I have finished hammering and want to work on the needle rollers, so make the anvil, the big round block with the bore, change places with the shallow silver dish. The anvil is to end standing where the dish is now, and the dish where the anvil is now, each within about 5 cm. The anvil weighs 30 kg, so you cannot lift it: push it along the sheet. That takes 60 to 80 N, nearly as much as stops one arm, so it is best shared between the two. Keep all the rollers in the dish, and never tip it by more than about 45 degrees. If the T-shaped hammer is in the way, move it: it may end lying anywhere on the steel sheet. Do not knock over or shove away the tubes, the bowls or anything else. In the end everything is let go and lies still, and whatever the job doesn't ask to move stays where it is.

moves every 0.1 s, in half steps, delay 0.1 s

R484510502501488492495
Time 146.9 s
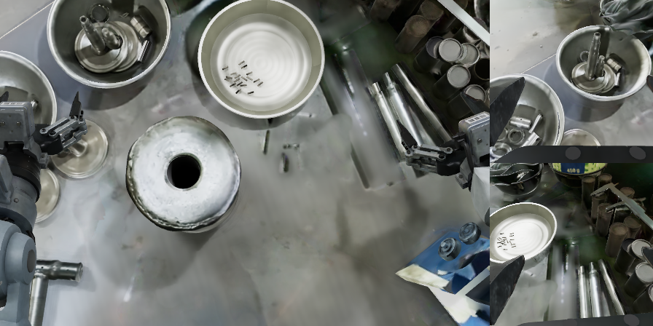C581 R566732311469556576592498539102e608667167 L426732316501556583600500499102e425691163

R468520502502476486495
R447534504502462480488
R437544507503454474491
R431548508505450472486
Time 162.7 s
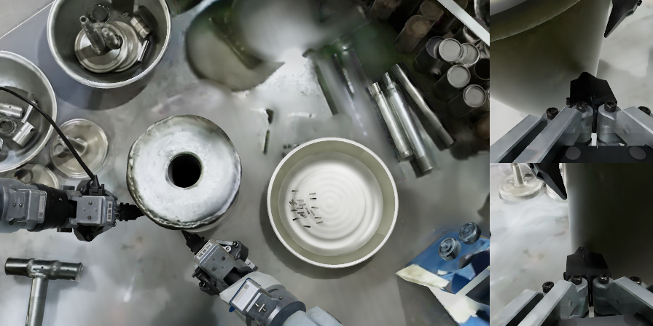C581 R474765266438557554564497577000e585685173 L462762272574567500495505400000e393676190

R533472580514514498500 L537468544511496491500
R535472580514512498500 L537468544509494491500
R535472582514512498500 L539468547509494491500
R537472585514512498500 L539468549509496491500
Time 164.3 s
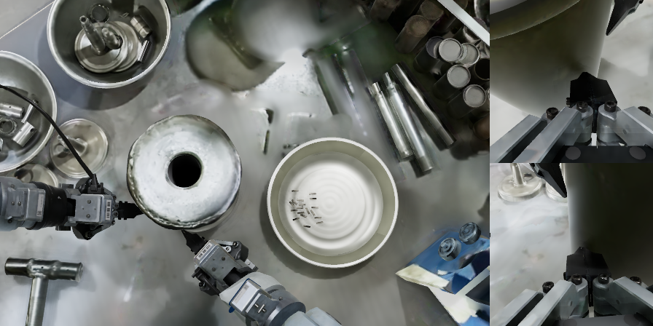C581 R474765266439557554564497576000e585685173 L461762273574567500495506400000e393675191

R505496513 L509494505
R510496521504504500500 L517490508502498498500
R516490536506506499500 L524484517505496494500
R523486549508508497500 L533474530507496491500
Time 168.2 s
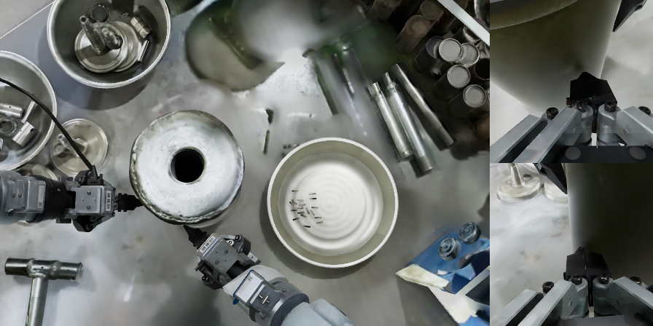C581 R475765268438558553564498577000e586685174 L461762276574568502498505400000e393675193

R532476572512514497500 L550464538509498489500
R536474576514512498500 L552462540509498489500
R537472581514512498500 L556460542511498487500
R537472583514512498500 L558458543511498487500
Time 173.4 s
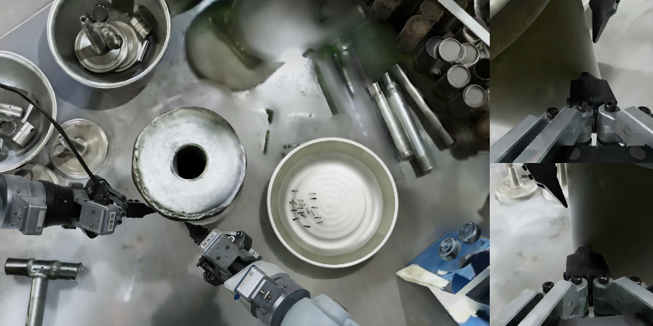C581 R475765269438558552563498577000e586685175 L466761274579562499479525406000e395676193

R534476576512512497500 L532464552
R540470591514514498500 L539454563507496495500
R544468597514514498500 L543450567509494493500e504496533
R547466602516516498500 L547448570511494491500e506494535
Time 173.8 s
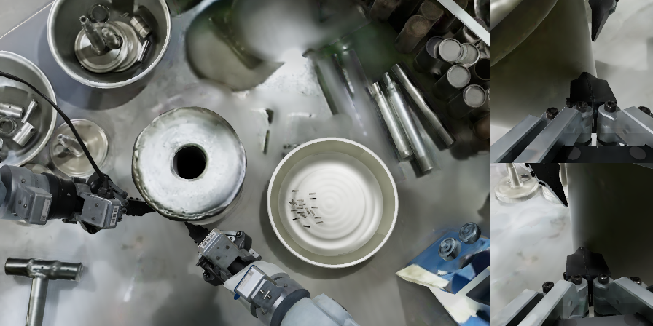C581 R475765269438558552563498577000e586685175 L465762274576565495476520405000e395676196

R547466604516516498500 L546448572511494489500
R547466604516514498500 L546448572513494487500
R549466606517514496500 L548450574513494487500
R549466606515514496500 L548450574513492487500
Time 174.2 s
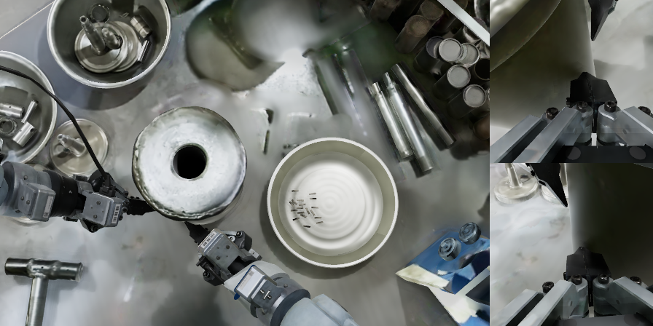C581 R475765270438558553564498577000e586685175 L465761274575566493475519405000e394675197

R548466608514514498500 L550450574511492487500
R550466608516514498500 L550450576511494487500
R550468610516514498500 L552450576513494487500
R552468610516514498500 L552450576513494487500
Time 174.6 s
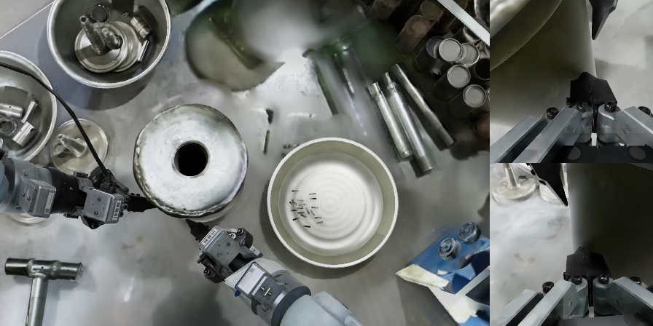C581 R476765271438558553564498577000e586685176 L466761275575566494475519405000e395675198

R552466610514514498500 L554450576511492487500
R500500500500500500500 L500500500500500500500
L500500500
R505496509 L513492509
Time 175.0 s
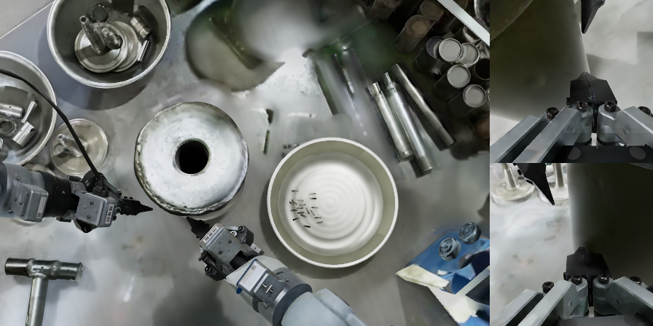C581 R476765271438558553564499577000e586685176 L464761275575566494475520405000e394674197

R507496511 L494498497
R507496511
R505496511
R505496511
R512496521 L509500511500498498500
R517496532504504498500 L520500522
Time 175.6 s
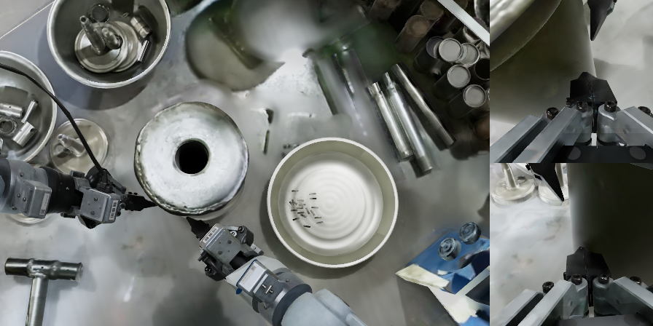C581 R476765271438558553564499577000e586685176 L465760276575565495476520405000e394675198

R525488551508508499500 L525488531504496496500
R533480568510510497500 L534472542507496493500
R539476581512512497500 L542462553509494491500
R546470596515514496500 L549452564511494487500
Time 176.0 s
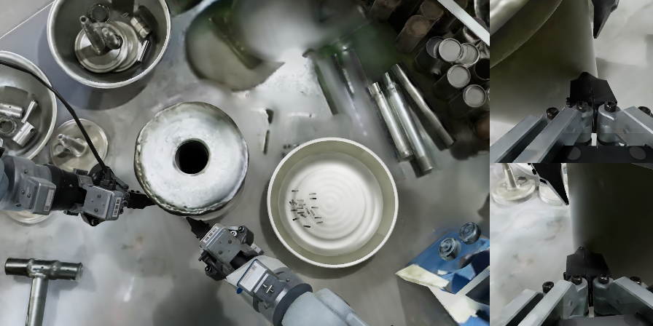C581 R476765271437558553564499577000e586685176 L465761276575566494476519405000e395675199

R547468602515514496500 L553448566513494487500
R550466608517514496500 L557446571514492485500e511500527
R550466608517514496500 L558446573514492485500e511500527
R552466608517514496500 L558448573513494487500
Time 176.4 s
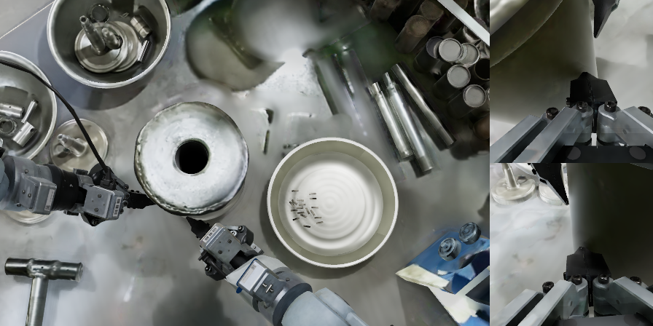C581 R476765271438558552564499577000e586685177 L465762276575566495476519405000e395675199

R552466610516514498500 L558448575513494487500
R552466610516514498500 L558448575514494485500
R552466610514514498500 L558448575514494485500
R554466613515514496500 L560448575512494485500
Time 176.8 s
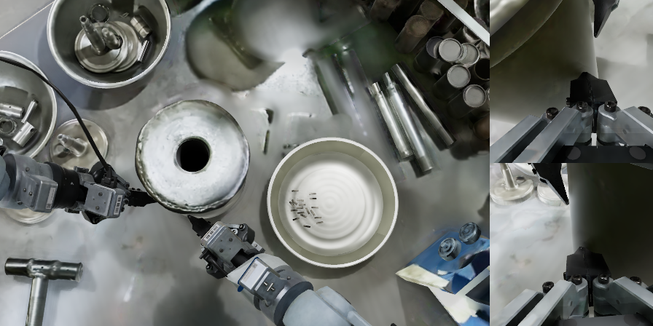C581 R476765272438558553564498577000e586685177 L466761277575566495476520405000e395675200

R500500500500500500500 L500500500500500500500
L500500500500500500500
R500496502 L506492505
R502496502 L504494498
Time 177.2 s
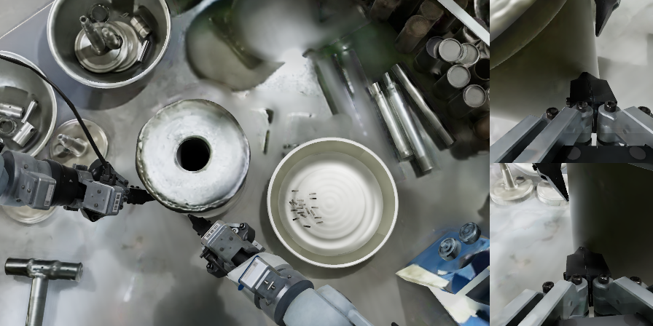C581 R476765272438558553564498577000e586685177 L465761278575566495476520405000e395675200

R502498504 L504494500
R502498504 L504498502
R502498504 L504498502
R506498515502502498500 L511496509502500498500
R513498526504504498500 L520494516504498496500
R521490543506506499500 L531484528507498495500
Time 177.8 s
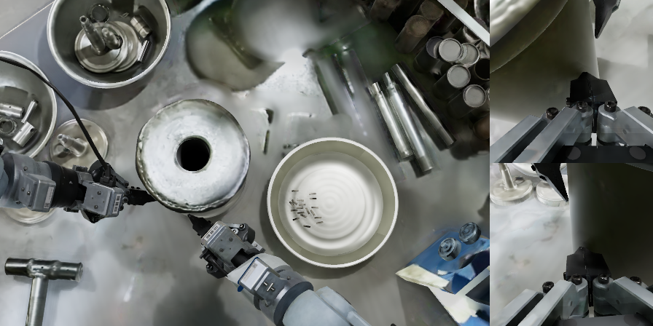C581 R477765272438558553564498577000e586685177 L466761278575566495476520405000e395675200

R527484561508508497500 L540470539509496491500
R534478574510510497500 L549460550509496487500
R542472589514514498500 L558450561512494485500
R546470596515514496500 L561448565514494485500
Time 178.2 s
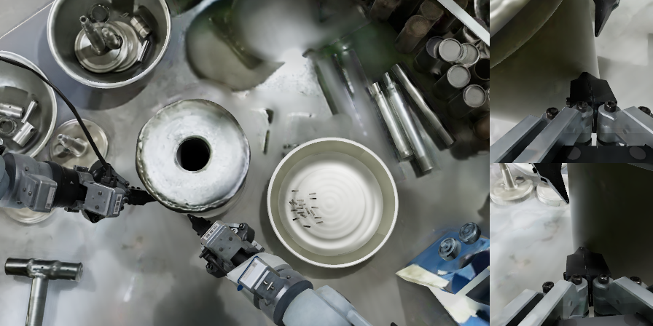C581 R476765272438558553564498577000e586685177 L466761278575567495476520405000e395675200

R547468600515514496500 L565444568514494485500
R547468602515514496500 L565446570514494485500
R549468602514514498500 L565446570514494485500
R549468602514514498500 L567446570514494485500
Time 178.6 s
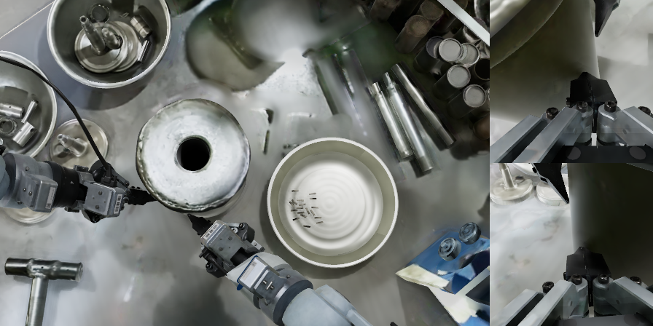C581 R476765273438558553564498577000e586685177 L466761278574567496476520405000e395675199

R551468604517514496500 L566446572514494485500
R551468606517514496500 L568446576514494485500
R552468608517514496500 L570446578512494485500
R554468611514514498500 L570446578512494485500
